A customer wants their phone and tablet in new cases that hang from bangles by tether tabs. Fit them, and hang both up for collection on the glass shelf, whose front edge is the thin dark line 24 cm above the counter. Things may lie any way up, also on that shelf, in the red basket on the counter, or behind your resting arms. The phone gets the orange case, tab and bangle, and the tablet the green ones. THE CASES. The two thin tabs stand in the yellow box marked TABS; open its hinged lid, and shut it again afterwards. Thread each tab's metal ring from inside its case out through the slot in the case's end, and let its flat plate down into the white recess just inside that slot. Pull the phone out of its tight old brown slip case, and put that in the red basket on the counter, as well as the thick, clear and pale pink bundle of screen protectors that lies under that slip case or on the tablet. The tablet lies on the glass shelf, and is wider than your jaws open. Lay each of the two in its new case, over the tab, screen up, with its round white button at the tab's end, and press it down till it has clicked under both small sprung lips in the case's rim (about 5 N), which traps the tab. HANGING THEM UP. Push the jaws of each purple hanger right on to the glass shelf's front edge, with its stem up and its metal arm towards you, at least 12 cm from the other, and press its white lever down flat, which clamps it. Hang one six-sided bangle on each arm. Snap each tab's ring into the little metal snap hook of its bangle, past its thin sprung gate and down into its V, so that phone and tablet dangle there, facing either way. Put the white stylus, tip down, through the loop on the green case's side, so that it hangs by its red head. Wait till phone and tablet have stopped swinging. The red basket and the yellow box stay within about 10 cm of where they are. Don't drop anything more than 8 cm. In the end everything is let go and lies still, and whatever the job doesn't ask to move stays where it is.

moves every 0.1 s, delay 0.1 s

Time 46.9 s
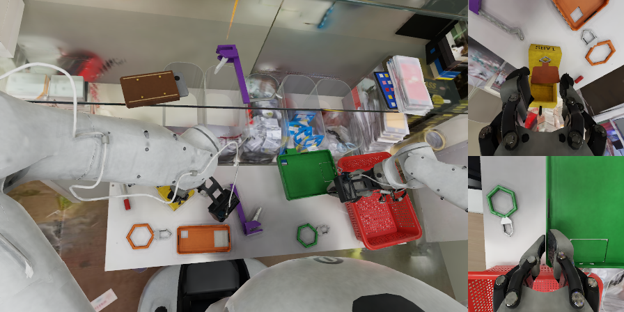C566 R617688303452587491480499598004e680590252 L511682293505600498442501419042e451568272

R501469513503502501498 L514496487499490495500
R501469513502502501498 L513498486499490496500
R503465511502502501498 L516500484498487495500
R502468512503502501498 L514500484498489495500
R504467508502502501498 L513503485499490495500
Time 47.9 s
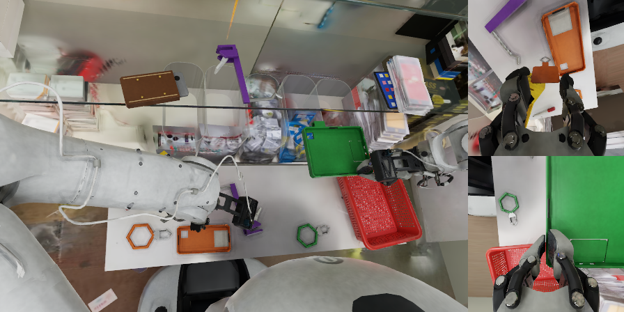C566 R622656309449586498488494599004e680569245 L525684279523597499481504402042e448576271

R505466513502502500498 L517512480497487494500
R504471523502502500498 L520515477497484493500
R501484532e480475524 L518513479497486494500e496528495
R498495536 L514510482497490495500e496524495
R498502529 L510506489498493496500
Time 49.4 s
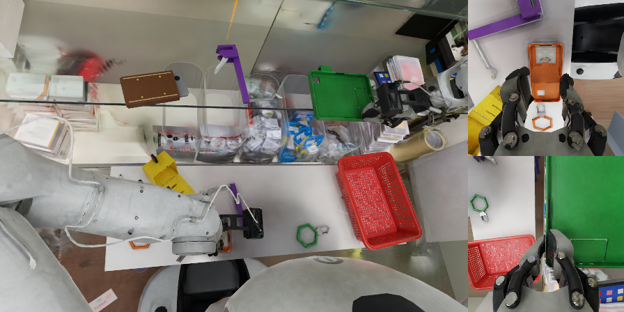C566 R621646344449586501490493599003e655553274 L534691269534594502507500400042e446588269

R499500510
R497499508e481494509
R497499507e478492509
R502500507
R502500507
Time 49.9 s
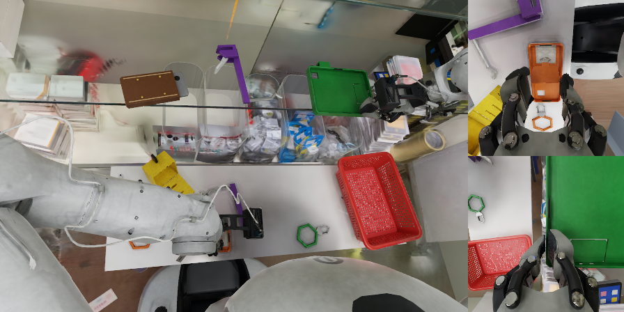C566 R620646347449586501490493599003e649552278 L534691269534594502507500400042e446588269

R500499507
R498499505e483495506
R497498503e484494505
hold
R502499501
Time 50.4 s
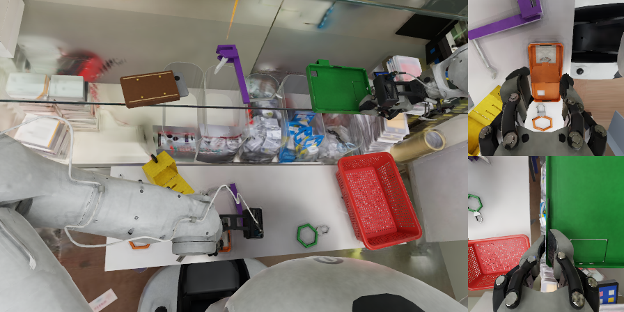C566 R620647349449586501490493599003e645552280 L534691269534594502507500400042e446588269

R500498502
R500498502
R500498501
hold
hold
R499498501
R499498501
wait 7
R500503500499500500498
R500505500498500499498
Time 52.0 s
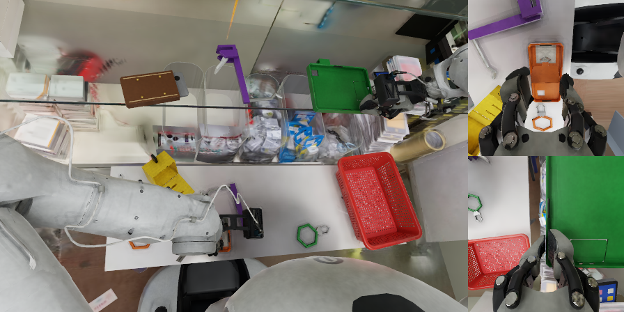C566 R620646349449586501490493599003e644552281 L534691269534594502507500400042e446588269

R500507499496500499498
R500505500e484502508
R500505501e482501508
R503508500498500498498
R502509499497500499498
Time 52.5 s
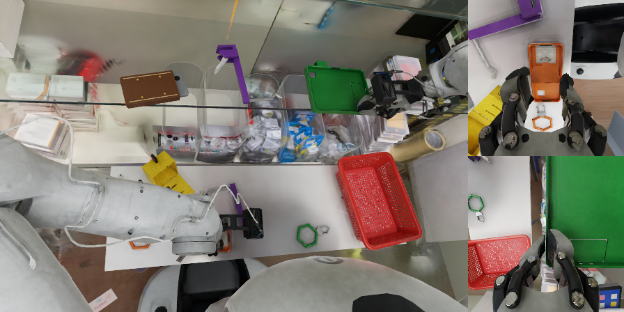C566 R620649349450587498490497599003e639553284 L534691269534594502507500400042e446588269

R500506499
R500505499e487502506
R499506500e484502506
R502507499
R502506499
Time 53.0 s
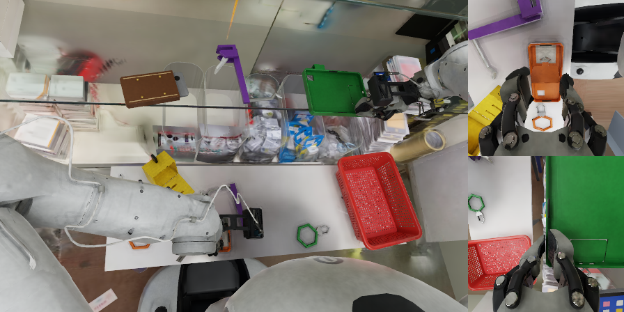C566 R620651349450586497490498599004e635555286 L534691269534594502507500400042e446588269

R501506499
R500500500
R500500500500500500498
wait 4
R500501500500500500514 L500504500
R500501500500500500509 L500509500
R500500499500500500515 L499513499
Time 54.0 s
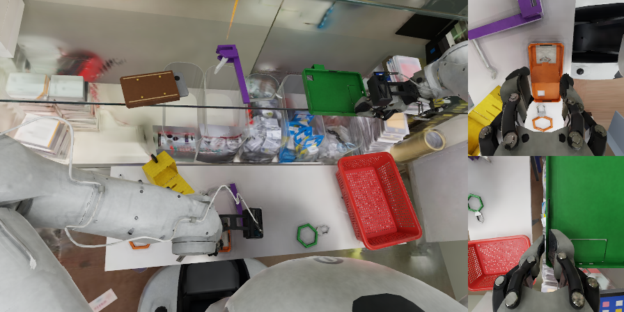C566 R620651350449586497490497599012e634555286 L534692269534594503507500400042e446589269

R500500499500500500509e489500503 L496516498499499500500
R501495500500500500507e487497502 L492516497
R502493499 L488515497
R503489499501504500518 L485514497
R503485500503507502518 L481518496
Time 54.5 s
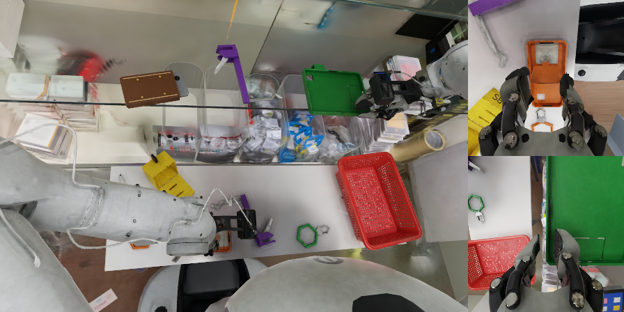C566 R620648350449586499492496600027e632552285 L531698269535593503508501400043e446592268

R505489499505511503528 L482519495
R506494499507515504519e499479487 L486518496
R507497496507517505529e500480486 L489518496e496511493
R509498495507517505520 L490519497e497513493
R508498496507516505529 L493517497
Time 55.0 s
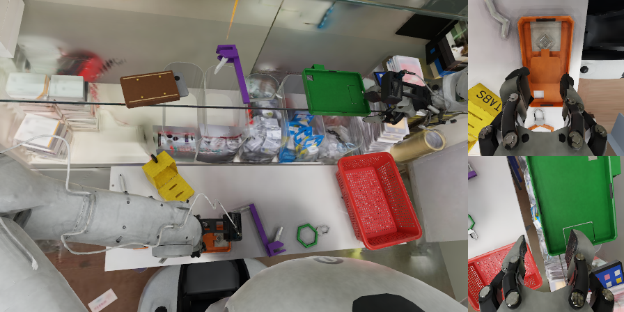C566 R623644350445580525519483597071e633543279 L524707268534594503508500400043e444595266

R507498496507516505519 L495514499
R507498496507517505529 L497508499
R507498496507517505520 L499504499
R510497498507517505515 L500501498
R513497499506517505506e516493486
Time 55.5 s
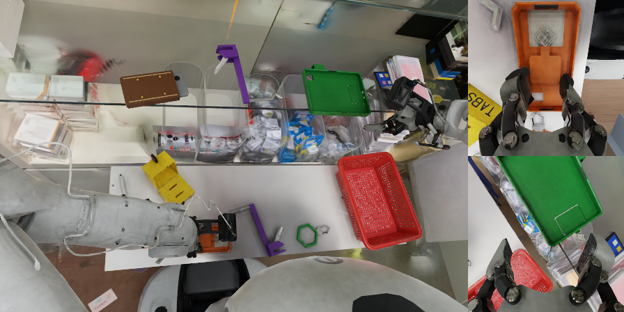C566 R627643350451570552549472583109e636537272 L523711268534594503508500400042e444597265

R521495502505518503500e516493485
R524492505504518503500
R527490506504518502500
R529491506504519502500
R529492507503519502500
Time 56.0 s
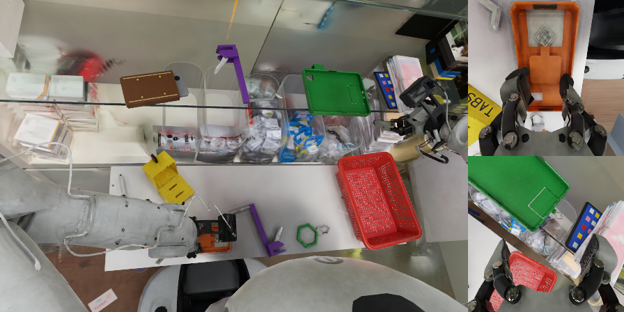C566 R640639352470563572574468559112e641534267 L523711268534594502508500400042e444597265

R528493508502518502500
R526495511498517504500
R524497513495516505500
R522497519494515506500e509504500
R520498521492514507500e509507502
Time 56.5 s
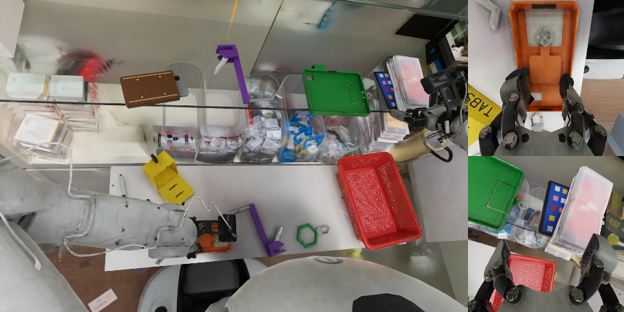C566 R654638357489565575591477533112e643534265 L523711268534594502508499400042e444597265

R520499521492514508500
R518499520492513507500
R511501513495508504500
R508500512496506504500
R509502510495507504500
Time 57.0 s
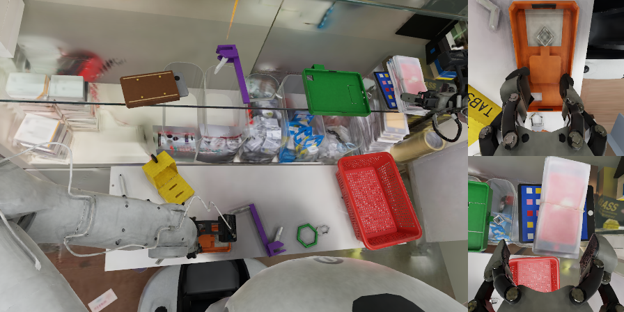C566 R663638364496574568598491515112e646537267 L523711268534594502508499400042e444597265

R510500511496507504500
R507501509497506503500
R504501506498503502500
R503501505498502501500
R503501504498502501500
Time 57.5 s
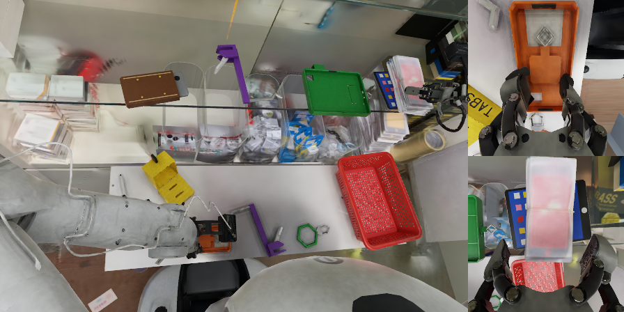C566 R667638368499577564600496506112e647540269 L523711268534594502508499400042e444597265

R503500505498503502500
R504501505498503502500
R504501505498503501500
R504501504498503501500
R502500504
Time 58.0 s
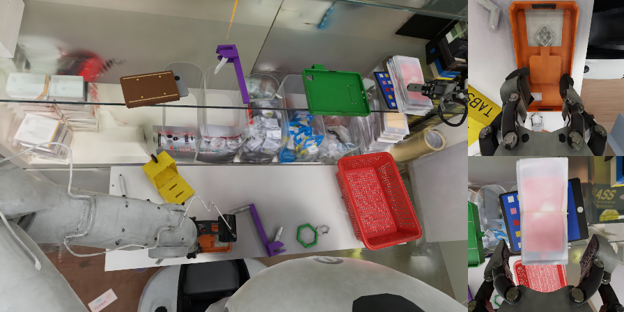C566 R669638369500579561600499501112e647541270 L523711268534594502508499400042e444597265

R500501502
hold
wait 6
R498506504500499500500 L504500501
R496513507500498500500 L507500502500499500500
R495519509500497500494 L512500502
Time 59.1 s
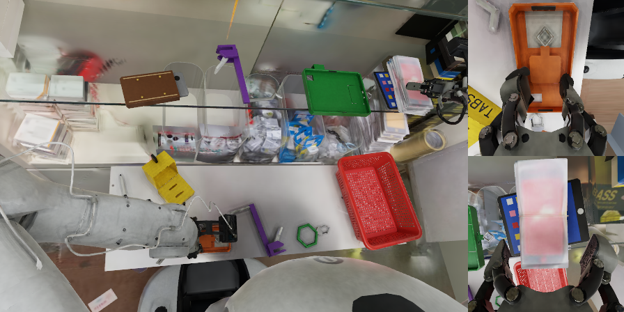C566 R669640371500579561600500501112e647544272 L524711268534594502508500400042e445598266

R495521510500497500494 L515500502
R498514507 L511500501
R499511505 L511500502
R499509506 L513500502
R499508504 L512500502
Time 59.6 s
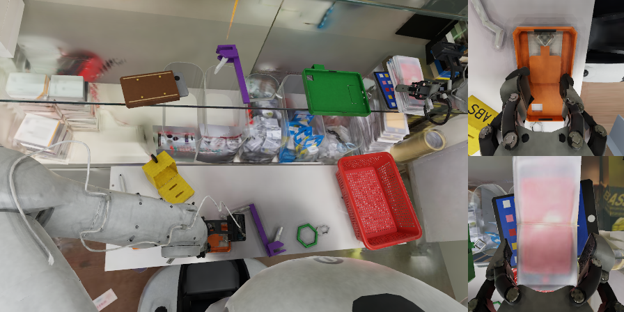C566 R667648375498579561600499504107e647549277 L531711268534594503509500400042e448600268

R500504503 L510500502
R500501502 L509500502
R500501501 L510500502
L505500501e502506499
R500500501500500500484 L504500500e501506498
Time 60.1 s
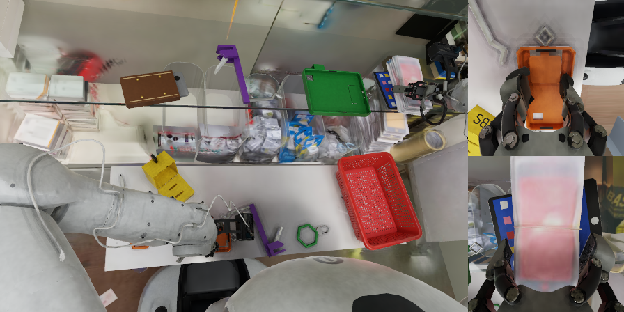C566 R667649375498579561600499504107e647551278 L535711269534594502508500400042e452602270

R500499501500500500484 L505501501
R500500501500500501490e504501498 L506501501
Re504501498 L504500501
R500500500500500500485 L504500501
R500500499500500500485 L505500501
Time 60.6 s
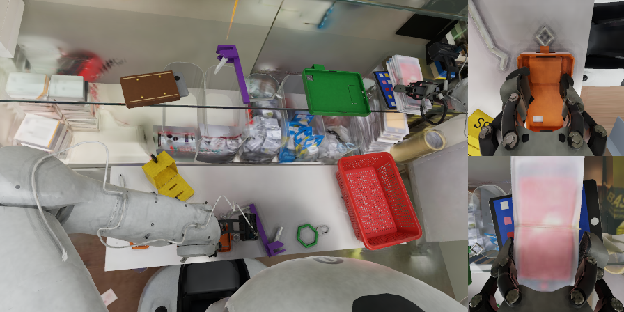C566 R667649376498579561600500504091e648551278 L537711269534594503508500400042e453603270

R500500499500500500476 L504500501
R500501499500500500479
R500501499500500500479
R500501499499500500479
hold
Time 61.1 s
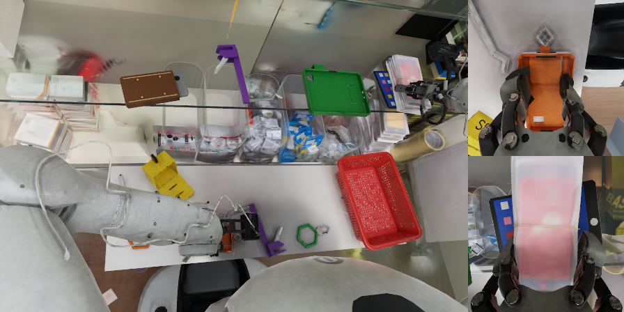C566 R667649376498579562600500504088e648551277 L538711269534594503509500400042e453604270

hold
hold
hold
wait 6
R500493498 L500500499
R500487497501500500490
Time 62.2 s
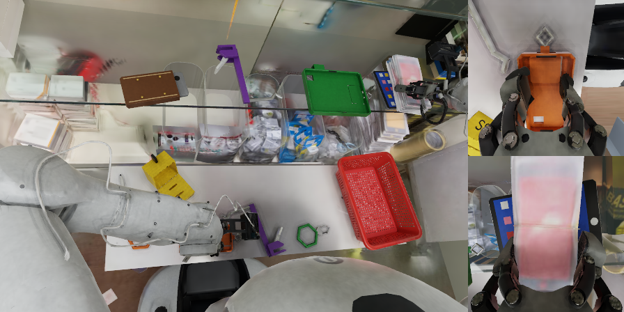C566 R667649375498579561600500504088e648549276 L538711269534594503509500400042e453604270

R501482486505501501490
R502479478508503501490 L500500498
R503485470509504502490
R502491467510503502490e519482468
R502495464510504503490e521487468
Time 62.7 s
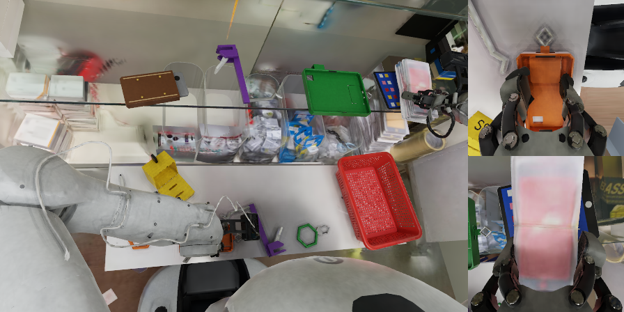C566 R668644363499572569600500500088e651542267 L538711269534594503509499400042e453604270

R500494480507503503490
R500495480505500502490
R501496474507499501490
R501500465507500502490
R501499478505500501490
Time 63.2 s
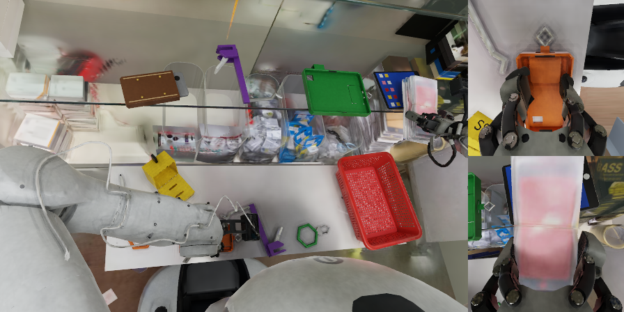C566 R667645348497565576600504500088e657538257 L538711269534594503509499400042e453604270

R501501479504499501490
R501503474505498501490
R501508466504499502490
R501503480503500502490
R501507483
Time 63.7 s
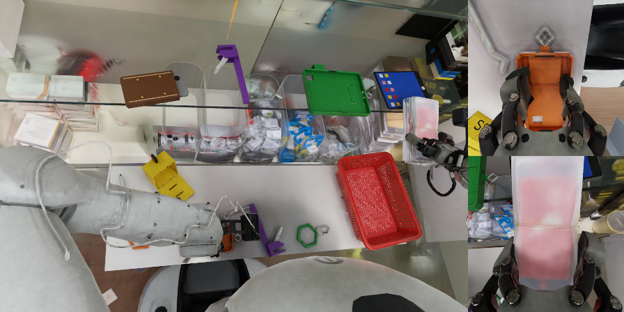C566 R666649334495561579600506502088e660539253 L538711269534594503509499400042e453604270

R502512480503501501490
R503520472501502502490
R502513482
R502514485499501501490
R502519483
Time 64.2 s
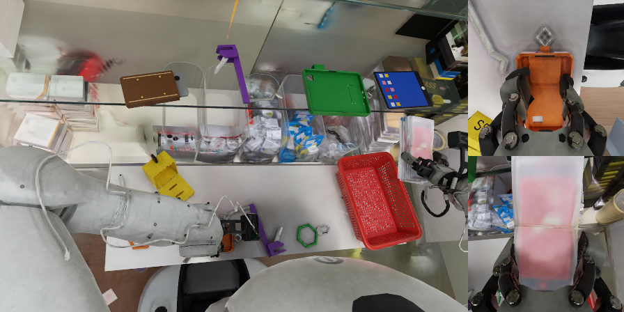C566 R666656325494560580600508501088e664542252 L538711269534594503509499400042e453604270

R503527476498501501490
R502517484
R502517486497499499490
R501522484496497498490
R502528480495496497490
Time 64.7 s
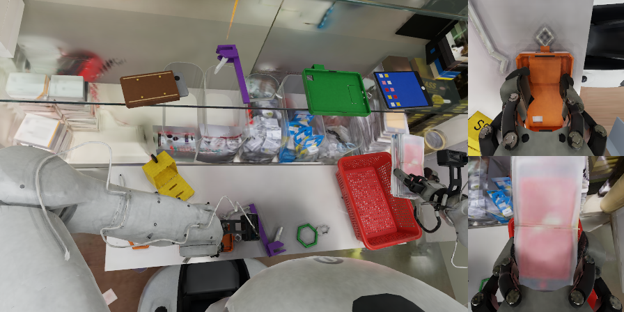C566 R666668314493565576600508503088e668548254 L538711269534594503509499400042e453604270

R503517489497497498490
R502518489496496497490e500510510
R501524487494494496490
R501529482493493496490
R501518490496495497490
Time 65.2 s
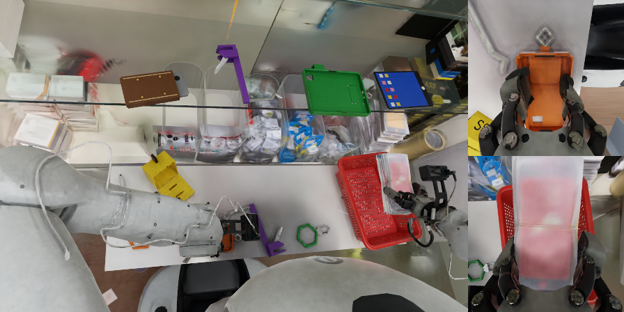C566 R666681305490574567599503511088e669555258 L538711269534594503509499400042e453604270

R501519493497496497490
R500526493497495497490
R500528490496496498490
R500527495498498499490e506524506
R500525501500498499490e506525504
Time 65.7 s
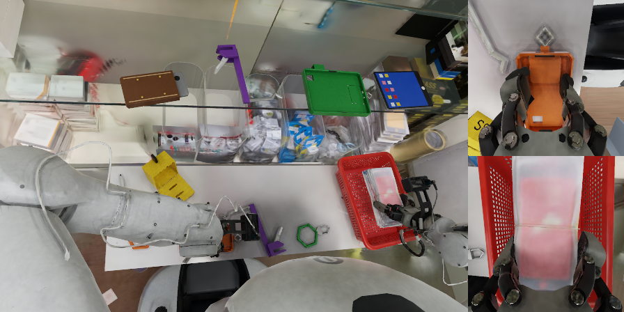C566 R666694300488579560598501518088e672564260 L538711269534594503509499400042e453604270

R501524502
R501513502
R501510504
R500510505
R500510504
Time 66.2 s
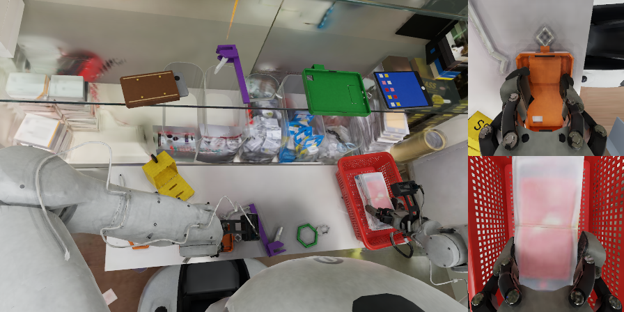C566 R666703299488580559598501519088e675573259 L538711269534594503509499400042e453604270

R500508504
R501506505
R501504505
R501503505
R500503504
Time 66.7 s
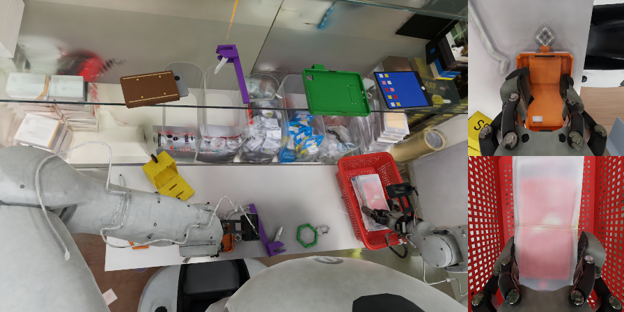C566 R666707299488580559598501519088e677577258 L538711269534594503509499400042e453604270

R500504504
R500503504
R501501505
R501499505
R501498504
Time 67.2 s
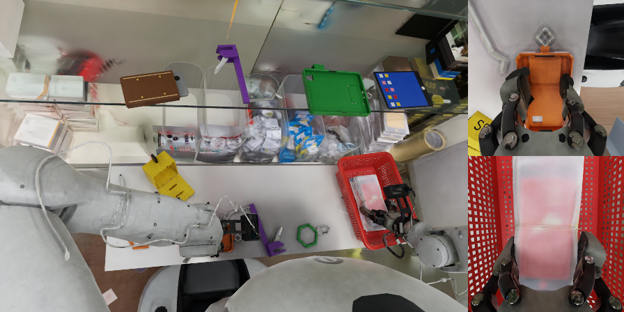C566 R666709299488579559598501519088e677579257 L538711269534594503509499400042e453604270

R501498504
R501498504
R501498504
R501498504
R501498504
R501498504
R500498503
R500498502
R500499502
hold
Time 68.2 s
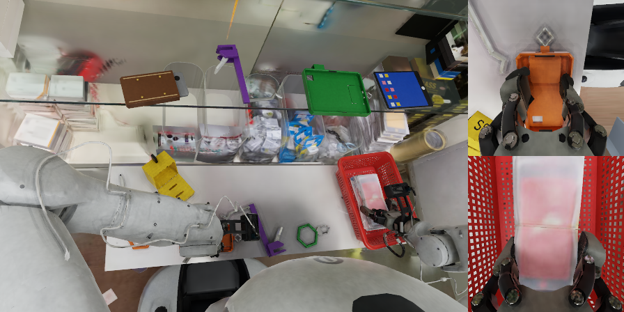C566 R666708300488579560598500519087e677579257 L538711269534594503509499400042e453604270

hold
hold
hold
R499499501500500500509
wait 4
R500500500500500500516 L500499500500500500514
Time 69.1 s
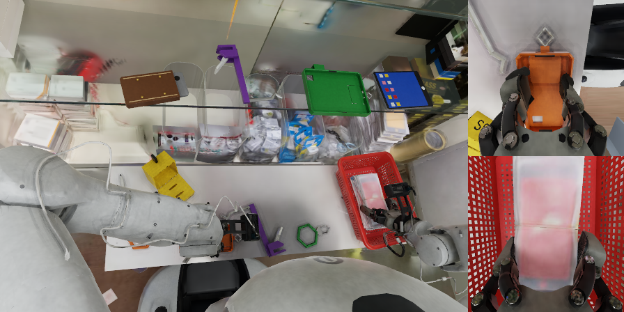C566 R666708300488579560598500519088e677578258 L538711269534594503509499400042e453604270

R500500500500500500516 L500498500500500500510
R500492499500500500513 L499491501501499500506
R500484498500500500505 L499484502
R501471499500499500496 L497477506503498497500
R501462499499498500500 L494473511505496493500
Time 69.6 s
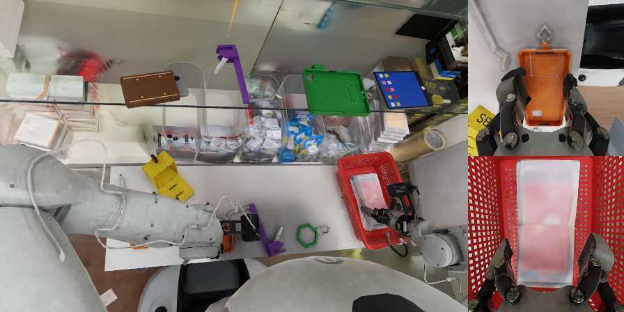C566 R666702300488579560598500519104e674572259 L537706269535593504510501401052e449601268

R503461506498493500481 L488474515508493490500
R505464511497489499484 L484478517510492488500
R509469517496485498474 L482480516509491487495e467493460
R510472521495483499482 L481481517509491487495e470494458
R512473524496482498473 L482481517509491486495
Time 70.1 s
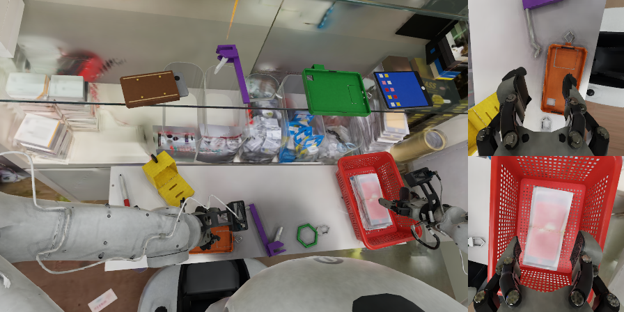C566 R667685305475583550592504539071e665557265 L530694278554581524525512404048e435595254

R512473524496482498481 L482481517510490486500
R512474523496482498475 L480482516509490487500
R511474523496482498484e488495509 L481483515508491487500
R508477522499482498491e493499507 L478485519507490487500
R507481520501481498500 L476487521504490486500
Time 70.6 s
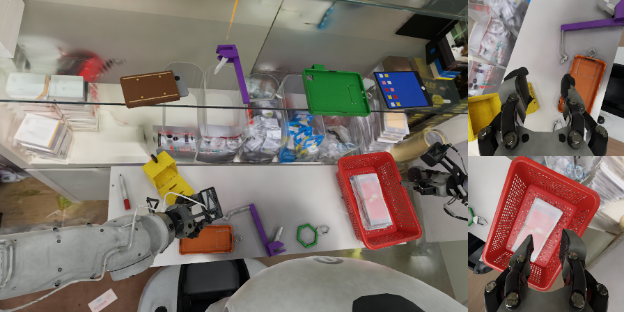C566 R672672316463586534574506567039e660552268 L522684287567559545545517412046e426592239

R505486516503482498500 L473490524501490485500
R504488516506483499500 L472492526499491485500
R502494509504490500500 L481496517499494492500
R503493509504490500500 L481495517500494492500
R502491510505485499500 L478492521499493486500
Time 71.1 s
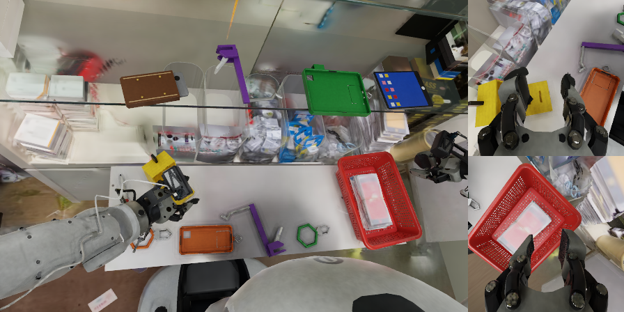C566 R674666322456585529553499585039e661554269 L513679297572543554558503419046e424592233

R502494509504490499500 L481497517499494491500
R502494508503491500500 L478501513498493495500e499503492
R502493508504487500500 L473500513496491493500e498502489
R502493509504489499500 L472501513497491495500
R501496508505492499500 L472504509496492498500
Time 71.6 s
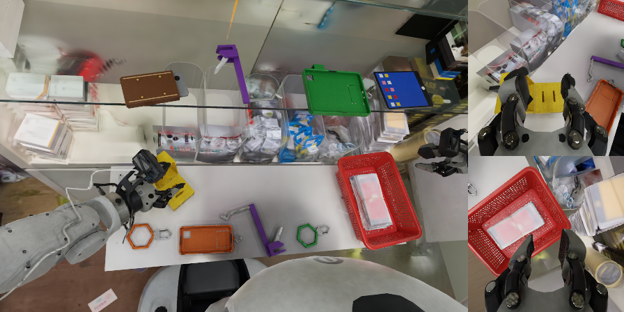C566 R675662326451584525534492594039e663557269 L501678305569537562569491428046e423592230

R500496508506492499500 L468506507494491498500
R500496508506491499500 L463507508494489499500
R499497511511493498500 L463507508494489499500
R497498513515495497500 L464508507494489499500
R494498512517496497500 L478505505497494500500
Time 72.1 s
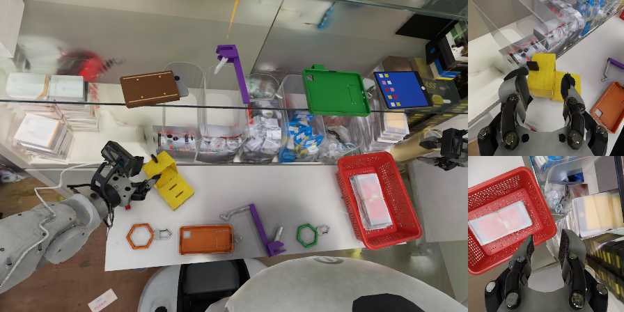C566 R674660332451581533520474594039e664557267 L484682309558542569580482443046e422591227

R494498512517497497500 L493501502
R494499510517497497500
R493499511518497497500
R494500510517497498500
R494500510517497498500
